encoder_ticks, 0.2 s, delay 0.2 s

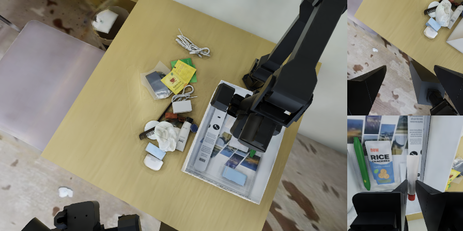R joints 39 74 63 -81 10 -3, 41 -147 155, 17 -4 -98, 99 0 17, 10. L joints 49 79 83 -83 9 40, 235 239 223, 13 -20 -97, -83 -56 0, 86. Camera 140 68 774, 9 -21 -97, -91 -41 0
2490,2885,2766,1123,2160,2017,10,2603,2945,2989,1100,2154,2498,86

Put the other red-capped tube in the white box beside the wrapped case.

2569,2969,2633,1324,2174,2085,4,2603,2945,2989,1100,2154,2498,86
